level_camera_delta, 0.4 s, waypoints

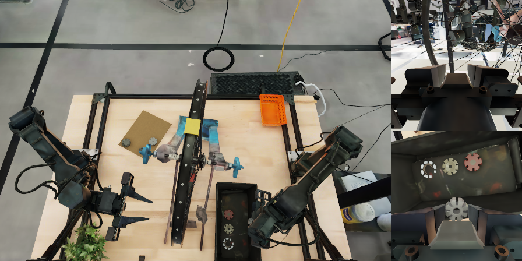R 206 900 64, -18 98 -12, 21 16 97, 31. L -131 699 81, 99 0 -15, 15 -4 99, 38. Camera 1033, 1 91 42, 100 -1 0

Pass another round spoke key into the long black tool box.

R474570428514479482469 L538560424507499500499
